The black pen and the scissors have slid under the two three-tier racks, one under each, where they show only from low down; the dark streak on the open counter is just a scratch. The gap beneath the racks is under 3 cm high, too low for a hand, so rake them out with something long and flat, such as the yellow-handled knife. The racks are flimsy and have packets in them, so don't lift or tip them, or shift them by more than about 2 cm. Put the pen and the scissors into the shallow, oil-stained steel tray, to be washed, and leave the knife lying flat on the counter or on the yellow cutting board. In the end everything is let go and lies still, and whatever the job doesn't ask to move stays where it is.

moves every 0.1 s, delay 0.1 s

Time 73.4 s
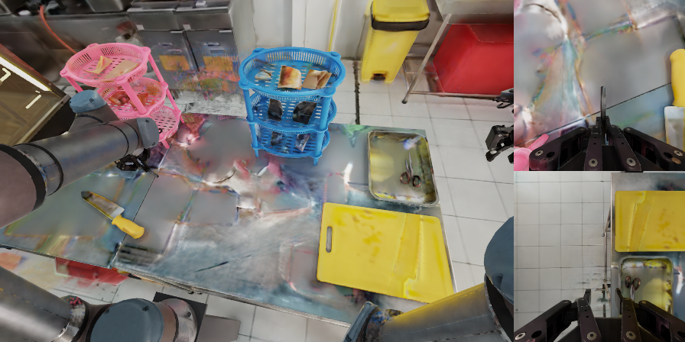C557 R639639339500600500403500523044 L378673374500600500443500418009

L524500493500505500492
L522500494500504500492
L522500494500504500492
L523500494500504500492
L523500494500504500492
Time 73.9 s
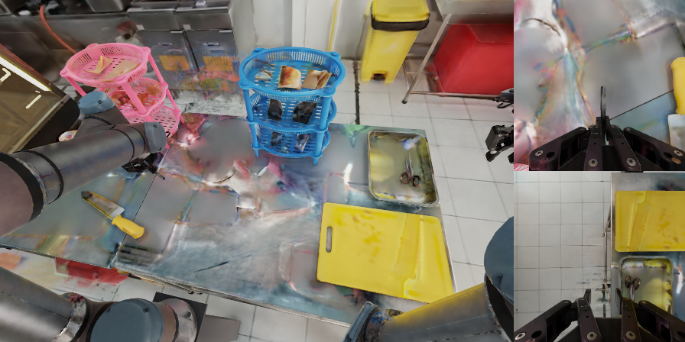C557 R639639339500600500403500523044 L385673372500600500439500421009

L524501493500504500492
L524501493500504500492
L524501493500504500492
L524500493500505500492
L523500494500504500492
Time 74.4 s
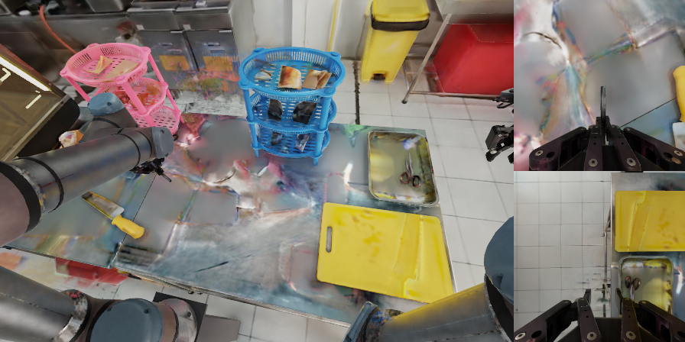C557 R639639339500600500403500523044 L392673370500600500436499424009

L523500494500504500492
L523500494500504500492
L523500494500504500492
L523500493500505500492
L524500493500505500492
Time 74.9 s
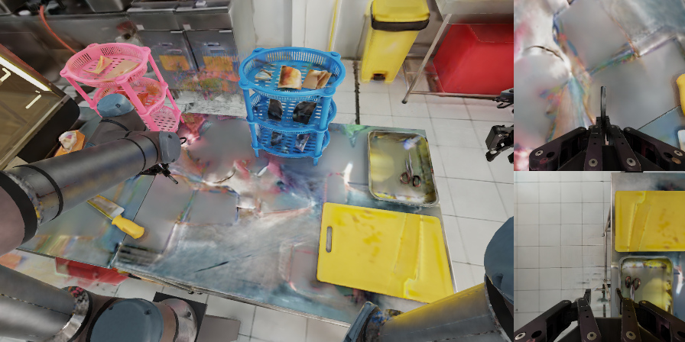C557 R639639339500600500403500523044 L399673367500600500432499426009

L524500493500505500492
L524500493500504500492
L523500494500504499492
L522500494500504499492
L523500494500504499492
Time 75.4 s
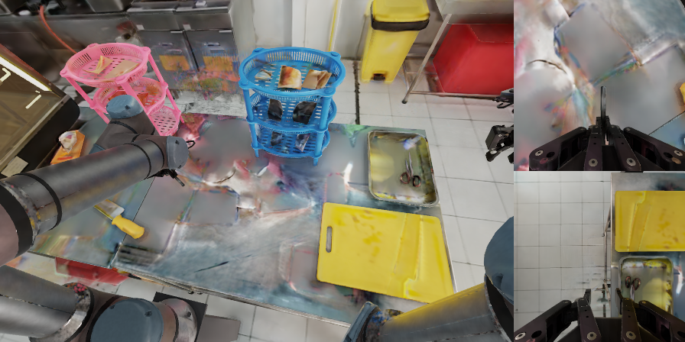C557 R639639339500600500403500523044 L406673365500600500429499430009

L523500494500504500492
L524500493500504500492
L524500493500504500492
L524500493500505500492
L524501493500505500492
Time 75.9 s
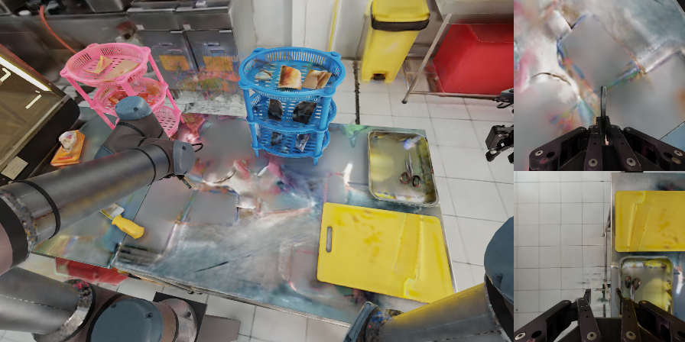C557 R639639339500600500403500523044 L413673363500600500426500433009

L523501494500504500492
L523500494500504500492
L523500494500504500492
L523500493500504500492
L523500493500504500492
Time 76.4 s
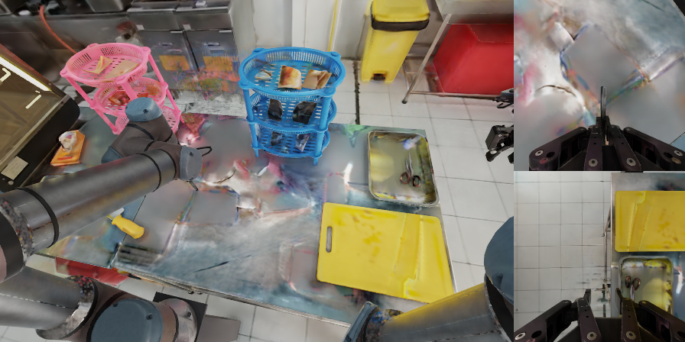C557 R639639339500600500403500523044 L420673361500600500423500436009

L524500493500505500492
L524500493500505500492
L524500493500505500492
L523500494500504500492
L523500494500504500492
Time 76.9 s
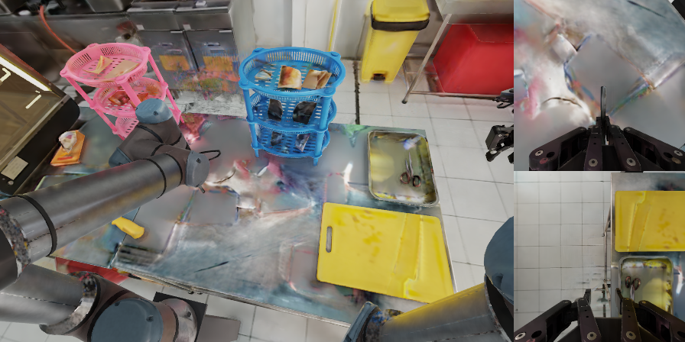C557 R639639339500600500403500523044 L427673359500600499420500440009

L523500494500504500492
L523501493500504500492
L523501493500504500492
L524501493500504500492
L524500493500504500492
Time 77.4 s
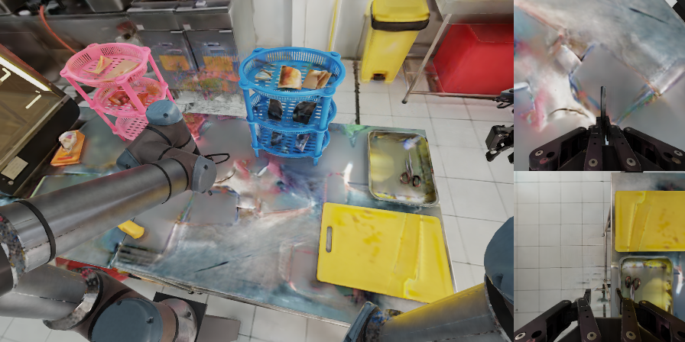C557 R639639339500600500403500523044 L434673357500600499417500444009

L524500493500505500492
L523500494501504500492
L523500493500504500492
L523500494500504500492
L523500493500504500492
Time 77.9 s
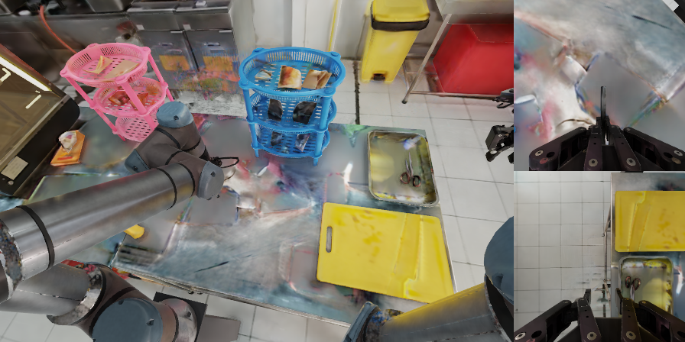C557 R639639339500600500403500523044 L441673355500600500415500447009

L523500493500505500492
L524500493500505500492
L524500493500505500492
L524500493500504500492
L523501493500504500492
